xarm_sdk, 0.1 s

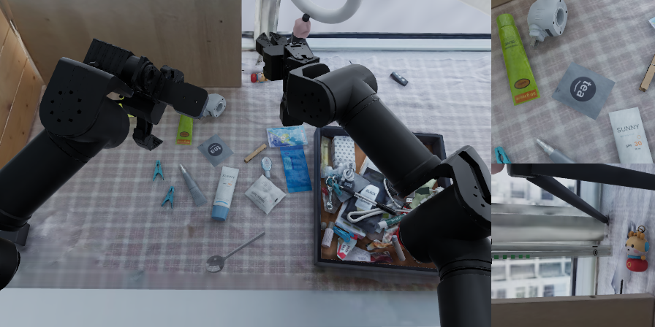R 789 -68 205, 87 15 -47, -15 99 2, 12. L 574 152 199, 32 -6 -95, -87 38 -32, 108. Camera 155 3 863, 42 -2 -91, -1 -100 2
right.set_servo_cartesian([788.8, -67.9, 205.2, 177.0, 62.2, -173.8])
right.set_gripper_position(91)
left.set_servo_cartesian([573.7, 152.2, 198.7, -161.6, 3.6, -112.2])
left.set_gripper_position(850)

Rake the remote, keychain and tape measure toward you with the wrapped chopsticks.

right.set_servo_cartesian([786.1, -64.8, 191.1, 176.9, 62.2, -173.9])
right.set_gripper_position(0)
left.set_servo_cartesian([573.7, 152.2, 198.7, -161.6, 3.7, -112.1])
